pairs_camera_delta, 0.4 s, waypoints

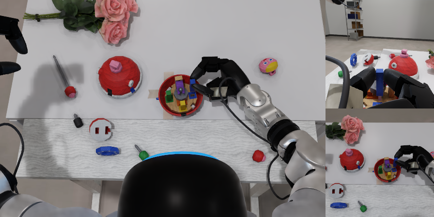R 68 -57 817, -99 15 0, -14 -93 33, 10, tips -7 69 124, -11 87 122, -48 36 55. L -243 -86 622, 65 30 70, 36 -93 6, 18, tips 17 72 123, 17 95 127, 51 47 52. Camera 845, -6 -35 -93

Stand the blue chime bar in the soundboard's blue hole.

R: position x=+2 y=+6 z=+13 rotation rx=+0.0 ry=+0.6 rz=-0.5 grip=-10 thumb thumb_x=+0 thumb_y=+0 thumb_z=+0 index index_x=+0 index_y=+1 index_z=+0 | L: position x=+0 y=+0 z=+0 grip=+5 index index_x=+0 index_y=-1 index_z=+0
